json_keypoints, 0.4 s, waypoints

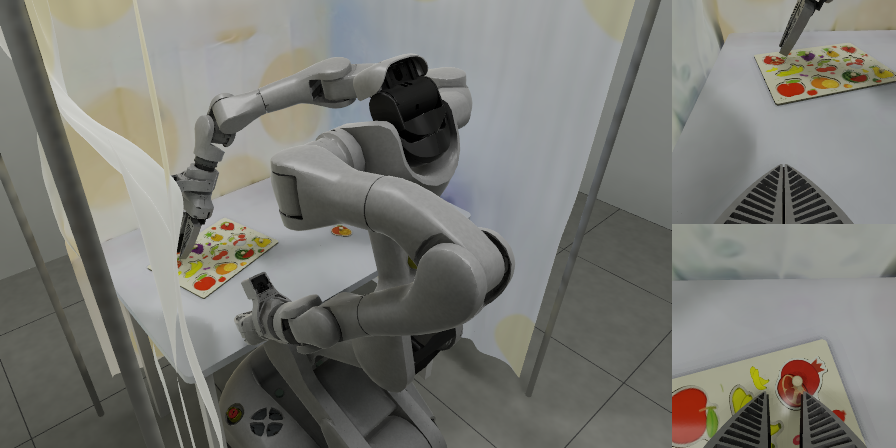R 374 199 50, 4 43 -90, 100 -7 1, 28. L 44 238 61, 79 -8 -60, -10 -99 0, 0. Base. Camera -710 673 895, 59 -57 -56, -69 -72 0
{"right": {"points": [370.0, 147.9, 158.3, 350.2, 200.7, 49.7, 398.4, 197.3, 50.0]}, "left": {"points": [-50.9, 248.1, 133.2, 43.3, 228.0, 61.0, 45.4, 247.9, 61.0]}, "base": [0.0, 0.0, 0.000]}

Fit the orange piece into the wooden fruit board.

{"right": {"points": [311.5, 23.5, 180.2, 289.0, 60.3, 65.5, 338.3, 57.0, 65.4]}, "left": {"points": [-50.9, 248.1, 133.4, 43.4, 228.2, 61.3, 45.5, 248.1, 61.2]}, "base": [-0.1, -0.1, 0.000]}
